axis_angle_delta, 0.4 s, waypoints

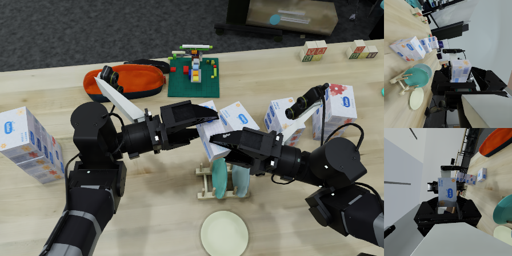R 265 21 269, 35 93 12, 24 4 -97, 58. L 304 32 279, 19 -98 -1, -22 -5 97, 80. Camera 19 90 768, 49 -5 -87, -11 -99 0

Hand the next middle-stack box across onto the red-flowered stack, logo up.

right position: 0.5 -0.6 -0.9; rotation: -0.76 -0.21 -0.62 11.8; gripper: 4.2
left position: 5.5 2.8 -2.0; rotation: 0.32 -0.01 0.95 17.8; gripper: 8.1
